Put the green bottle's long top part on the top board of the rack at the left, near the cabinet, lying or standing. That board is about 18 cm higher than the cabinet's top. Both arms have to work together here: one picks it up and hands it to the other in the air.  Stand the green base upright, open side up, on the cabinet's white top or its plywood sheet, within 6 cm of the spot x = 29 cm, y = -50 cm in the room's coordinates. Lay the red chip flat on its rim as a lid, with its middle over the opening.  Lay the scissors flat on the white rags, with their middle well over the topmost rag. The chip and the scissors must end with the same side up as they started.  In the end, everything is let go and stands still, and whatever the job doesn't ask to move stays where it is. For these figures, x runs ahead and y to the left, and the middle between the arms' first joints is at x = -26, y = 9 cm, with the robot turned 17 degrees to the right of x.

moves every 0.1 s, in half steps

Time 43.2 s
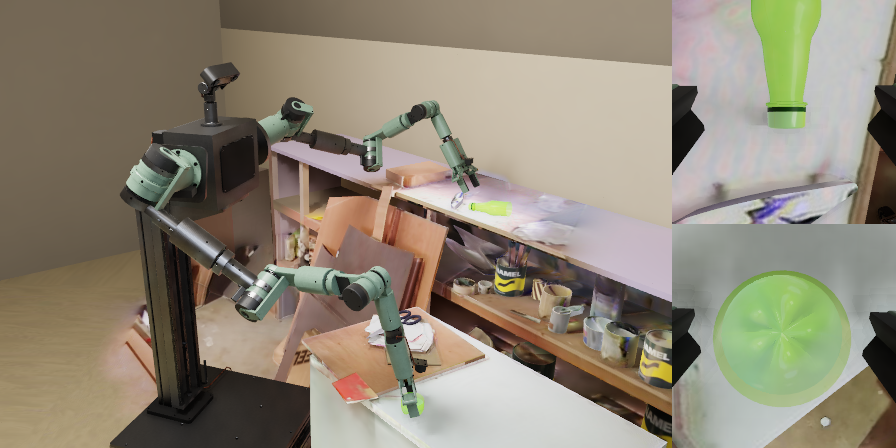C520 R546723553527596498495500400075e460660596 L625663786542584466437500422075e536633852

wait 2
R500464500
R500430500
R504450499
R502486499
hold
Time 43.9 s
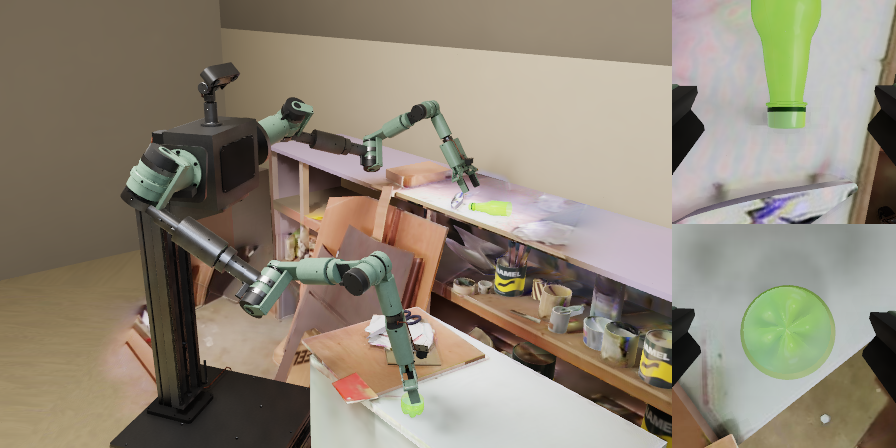C520 R546715554527596499495500400075e462658596 L625663786542584466437500422075e536633852

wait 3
R498502501e500500500
R491504499506502500500e499500498
R482508498513504500500e498500494
R472514500517506500500e497502491
R465518502522508501500e494502489
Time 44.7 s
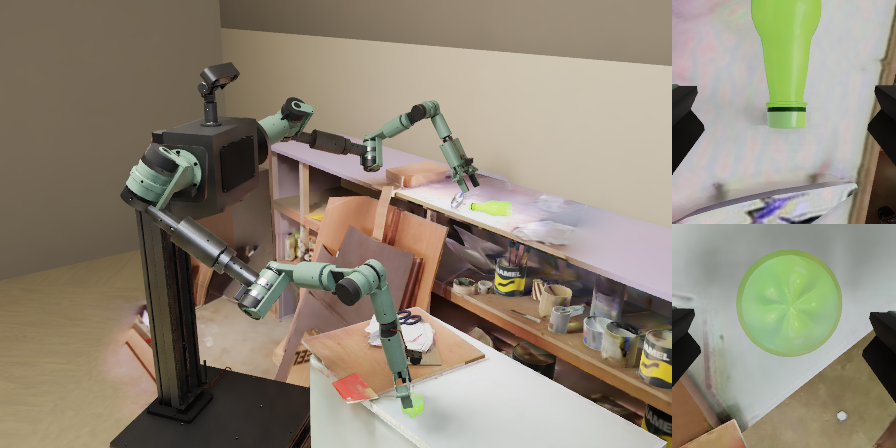C520 R541717554526596508492510401075e461658595 L625663786542584466437500422075e536633852

R458520503526510501500e495502487
R450520503530510500500e492502484
R446520505533512498500e491504482
R445520507537514497500e490504478
R442518511541514496500e487506477
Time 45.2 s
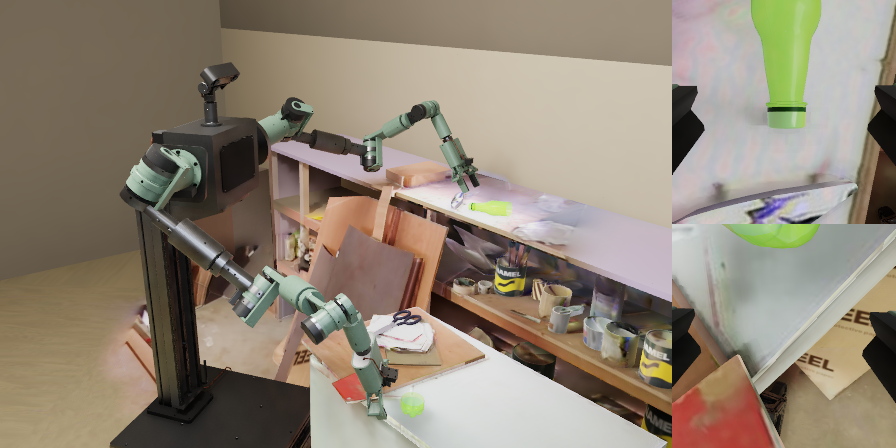C520 R528722556530589534482540410075e459660590 L625663786542584466437500422075e536633852

R440516511542514493500e487508475
R441512513543516490500e485510476
R439508514543518489500e481512477
R443502513542520487500e481512477
R445498512543522484500e478512474
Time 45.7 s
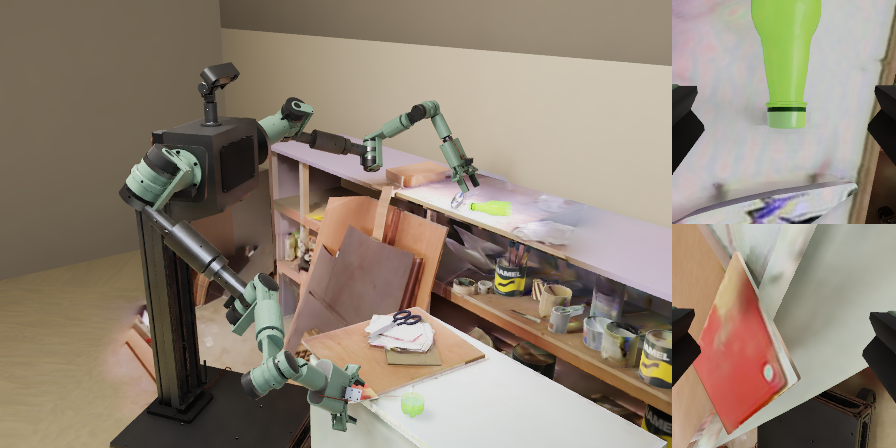C520 R512724560546565560477574437075e455662583 L625663786542584466437500422075e536633852

R447494511541520483500e478514474
R448492509538522482500e476514475
R449488506537524480500e477514477
R452486503535522481500e475514477
R455484499531524480500e473516478
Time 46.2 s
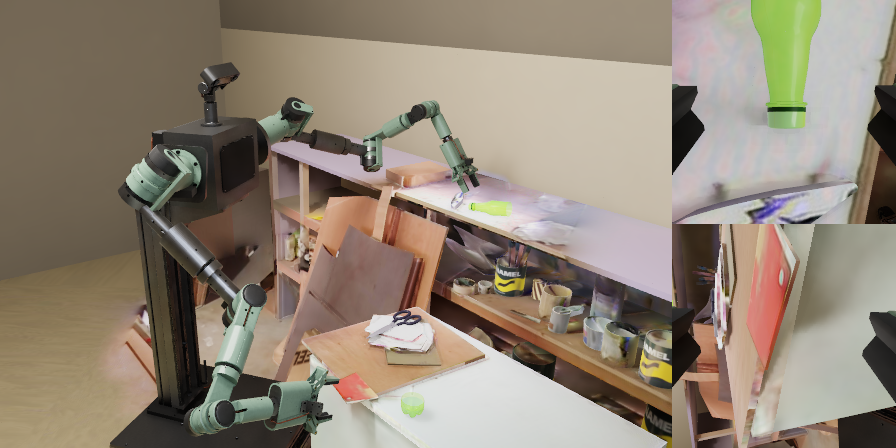C520 R499721561568532566483594472075e448666577 L625663786542584466437500422075e536633852

R457484499528524479500e477516483
R459484498527522481500e477514483
R464486496522520484500e478512487
R468486495518520485500e481512490
R473488495515518488500e485510493
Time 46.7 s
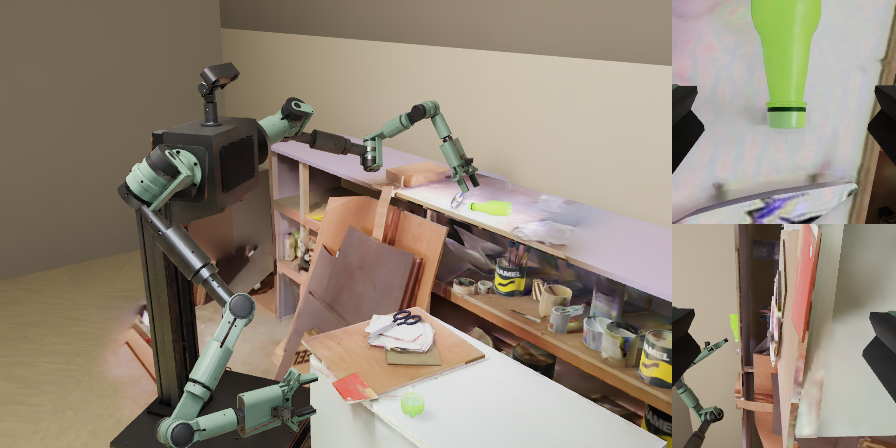C520 R489717560583506555496600494075e443669573 L625663786542584466437500422075e536633852

R479490495511514490500e487508494
R486494497508510493500e489506493
R490498497505506496500e494504496
R496498500e497502497
hold
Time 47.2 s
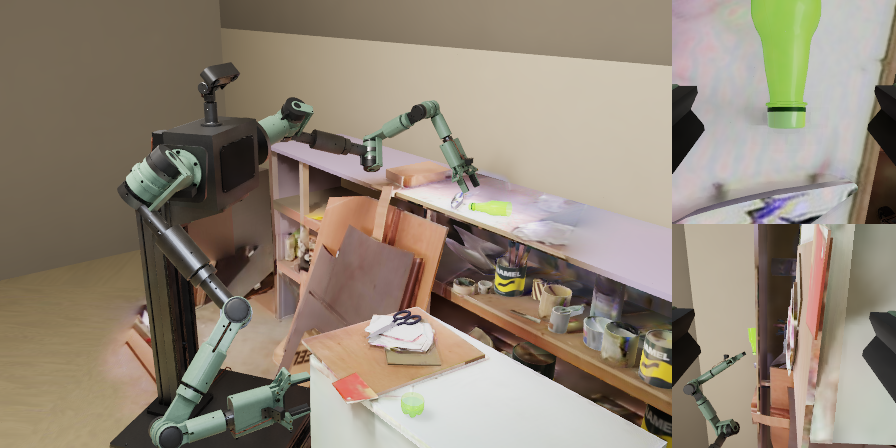C520 R486716559587500549501600500075e442670573 L625663786542584466437500422075e536633852

hold
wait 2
R523512511e507500508
R575534536e522496526
R611546557e534494541
R594532553e530494536
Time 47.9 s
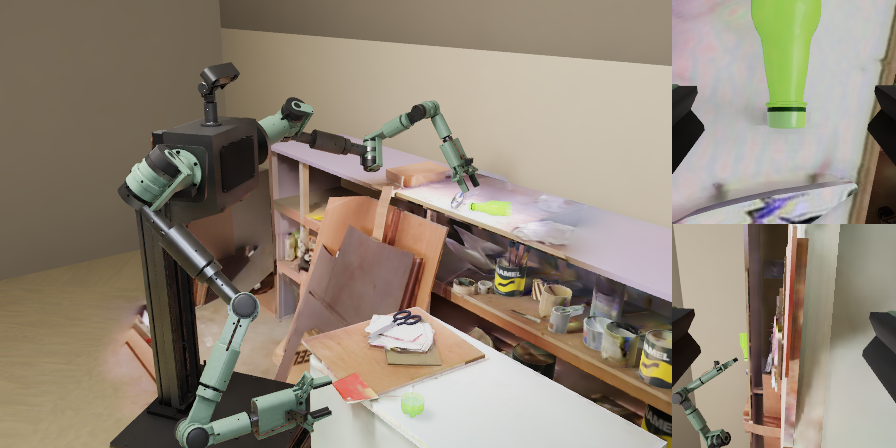C520 R501723567587500549500600499075e445669577 L625663786542584466437500422075e536633852

R539514524e512496515
R508500505
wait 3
R500502500
hold
R500502500500500500460
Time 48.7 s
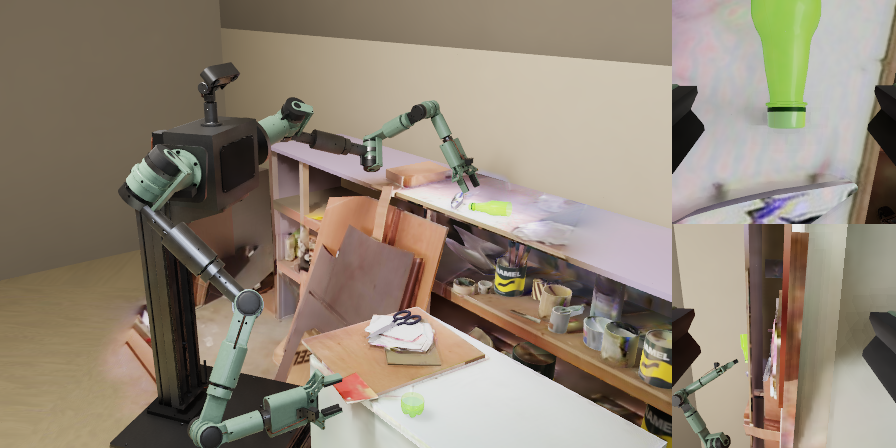C520 R505723569587499549501600500071e447669579 L625663786542584466437500422075e536633852

R500500500500500500460
R500502500500500500460
R500502500500498500460
R498500501500500500474
R500500500500500500489
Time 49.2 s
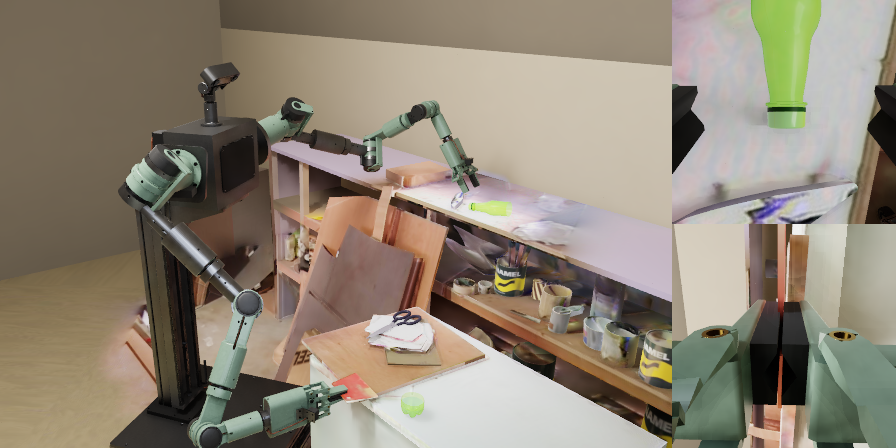C520 R505723569587499549501600500001e447669579 L625663786542584466437500422075e536633852

hold
hold
hold
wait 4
R499456498
R499414498
